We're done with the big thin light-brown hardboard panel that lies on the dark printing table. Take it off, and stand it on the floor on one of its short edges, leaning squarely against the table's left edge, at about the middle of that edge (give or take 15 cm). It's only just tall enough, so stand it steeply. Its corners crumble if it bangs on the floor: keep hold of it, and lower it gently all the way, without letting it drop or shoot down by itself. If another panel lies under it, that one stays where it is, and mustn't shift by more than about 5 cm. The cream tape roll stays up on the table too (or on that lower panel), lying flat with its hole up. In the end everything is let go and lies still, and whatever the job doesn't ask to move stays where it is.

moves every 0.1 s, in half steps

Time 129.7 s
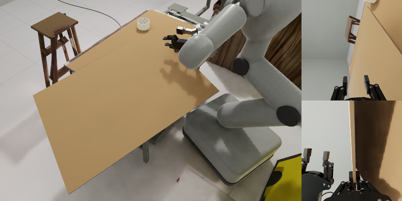C551 R532708512420517442511598513005e663677557 L518690512417523552530595507035e538636419

L528508484501498503500
L529504487e536526477
L529508487501500503500
L529506487
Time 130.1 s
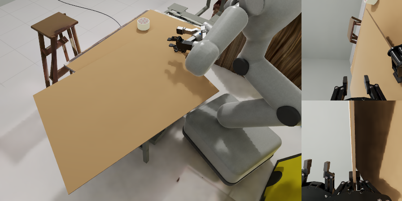C551 R532708512420517442511598513005e663677557 L523690510417519552527596508035e544640415

L527508486501500503500
L518506489e536516477
L519508488e538514478
L522506485499498502500
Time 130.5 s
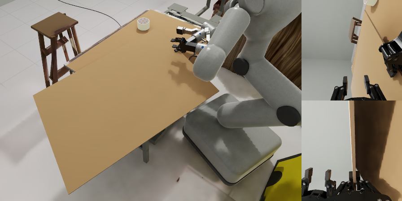C551 R532708512420517442511598513005e663677557 L528690508417517553525596509035e551643411

L529506487501500503500
L529506487501500503500
L529506487501500503500e550514478
L528506488501500503500e556512475
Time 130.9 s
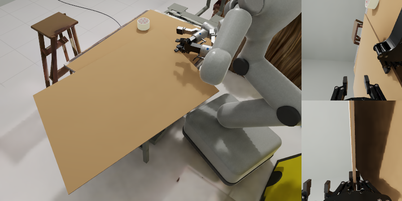C551 R532708512420517442511598513005e663677557 L534689506417513554522597511035e557645408

L525510480499496502500
L527506486501498503500
L519506490
L519508490502500501500e542502483
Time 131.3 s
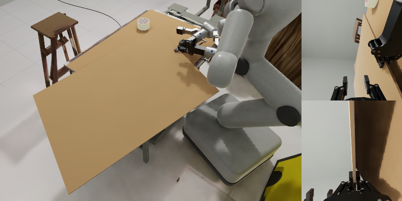C551 R532708512420517442511598513005e663677557 L538689504416510553519597512035e563646406

L524504491502502504500e556502479
L526512483499498502500
L527510486499498502500
L529506487501500503500
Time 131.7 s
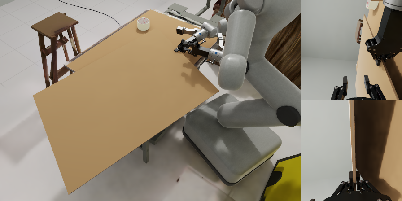C551 R532708512420517442511598513005e663677557 L543690502416507553516598513035e572647403

L529506487500500504500e552496486
L529508489501500503500e562494485
L523510484500498500500
L519516488499500502500
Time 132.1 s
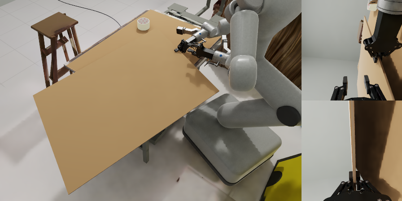C551 R532708512420517442511598513005e663677557 L549690499416504554514598514035e581647401

L519524490e548502498
L520526493501500503500e559504497
L516528488
L515526490499500502500
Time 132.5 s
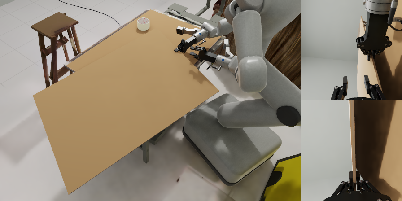C551 R532708512420517442511598513005e663677557 L552695498416502554512598514035e589647401

L515520495e546502501
L508520498e552500502
L500526493
L499522497
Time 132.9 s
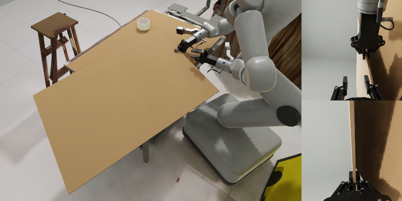C551 R532708512420517442511598513005e663677557 L554699497416502554511598514035e596648401

L500520500e531506506
L500518500e537504508
L500518496
L501516498
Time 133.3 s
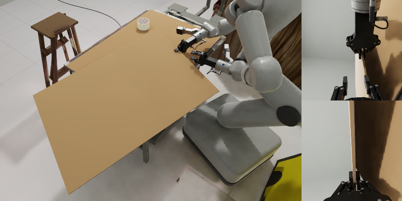C551 R532708512420517442511598513005e663677557 L554702497416502554511598514035e600648402

L500514500
L500512500e530504508
L500512500e534502508
L499514495
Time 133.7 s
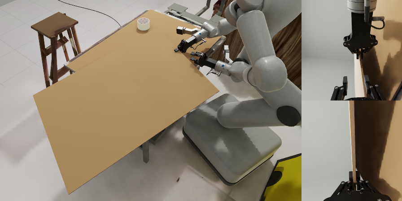C551 R532708512420517442511598513005e663677557 L554703497416501554511598514035e604649404

L501510498
L500510500
L499510502e521504508
L500508500e526502508
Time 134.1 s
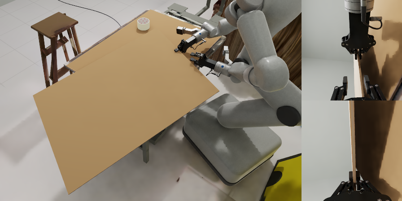C551 R532708512420517442511598513005e663677557 L554705498416501555511598514035e606649404

L500510496
L501510498
L502510501
L502508501
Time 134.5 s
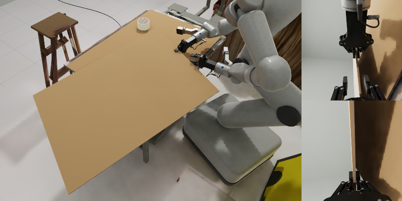C551 R532708512420517442511598513005e663677557 L554706497416502554511598514035e608649405

L500508500e521502508
L500508500e524502510
L499510497
L501508498
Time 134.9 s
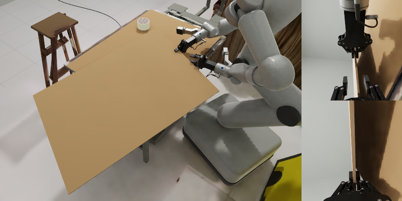C551 R532708512420517442511598513005e663677557 L554707497416502554511598514035e610649406

L500506500
L500504500
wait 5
L489502503500494500500
L479504504501490498500
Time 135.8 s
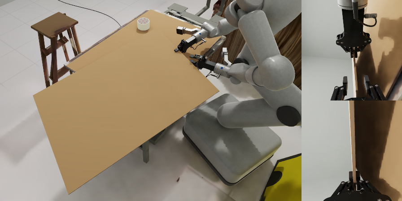C551 R532708512420517442511598513005e663677557 L552708497415502552511598514035e611650407

L476502505501490498500
L477500503500492500500
L479498504500492500500
L482498503498492499500
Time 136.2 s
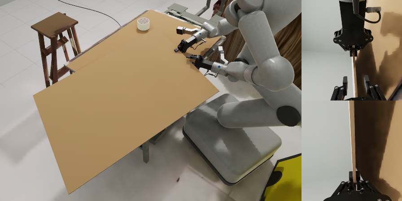C551 R532708512420517442511598513005e663677557 L548709498412503547511598514035e612653409

L486498504500494500500
L487498502500494500500
L487500502
L487498502500496500500
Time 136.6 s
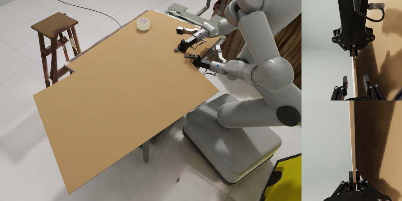C551 R532708512420517442511598513005e663677557 L546709498410504544511598514035e613654410

L487498502500494500500
L489498503
L490498501500496500500e488508500
L490498501e487508499
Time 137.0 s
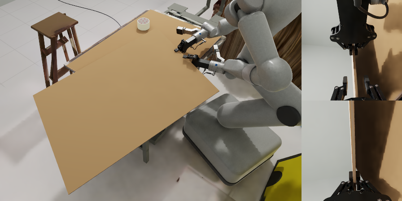C551 R532708512420517442511598513005e663677557 L543709498409504540511598514035e613656411

L494496506500498500500
L494498503
L495498501
L495498501500498500500
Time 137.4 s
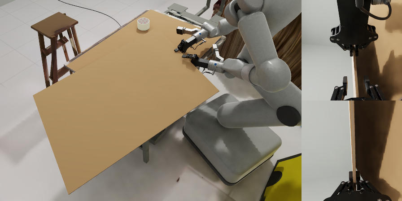C551 R532708512420517442511598513005e663677557 L542709499408505540511598514035e612657411

L495498501
L492498502500496500500
L491498499e487508502
L491498499500496500500e484508500
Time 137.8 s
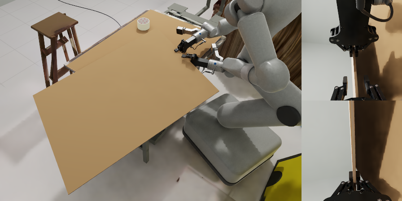C551 R532708512420517442511598513005e663677557 L542709499408505538511598514035e611658412

L490498501
L488498500
L489498498500496500500
L488498497
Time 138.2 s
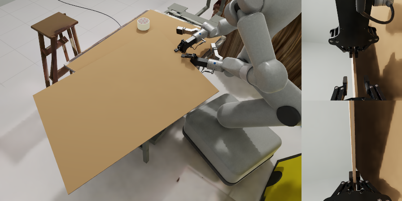C551 R532708512420517442511598513005e662677557 L541709500407506537512598515035e610658412

L490498497500496500464
L490498497499498502464
L491498495499498502477
L493498496499498502495
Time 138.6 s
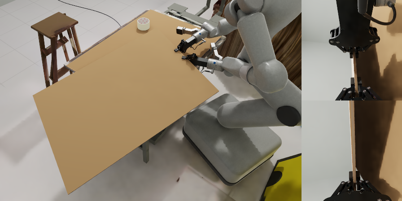C551 R532708512420517442511598513005e662677557 L541709500407505536511598515005e611659412

L493498496499498502495
L493500496499498502495
L493500496
L493498496
L493498496
L493500496
L493500496
L493498496
L493498496
L493500496
L493500496
L493498496
L493498496
L493500496
L493500496
R502500501501500498521 L493498496
R502500501501500498521 L493498496
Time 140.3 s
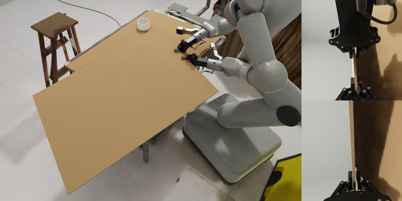C551 R532708511420517442511598514015e663677557 L540709499407505536511598515005e611659412

R501500503502500501516 L497500498
hold
hold
hold
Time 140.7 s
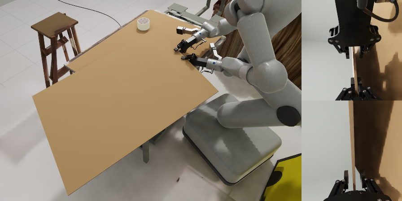C551 R532708512420517442511598514024e663677558 L540709499407505536511598515005e611659412

hold
R491496527
R483494553
R495482569
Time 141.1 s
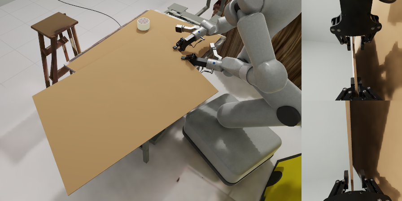C551 R531708518420518442511598514024e662676560 L540709499407505536511598515005e611659412

R515476566
R521480556
R526480554
R532474556499502502500
